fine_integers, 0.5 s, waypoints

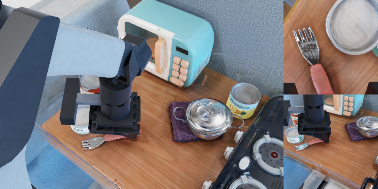R 321 54 16, 4 14 -99, 78 61 12, 34. Camera 42 -183 569, 51 40 -76, 61 -79 0
32117,5414,1607,-13610,-27962,-2274,3381

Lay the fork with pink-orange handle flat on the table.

34596,10875,2408,-12474,-27073,-6841,3361
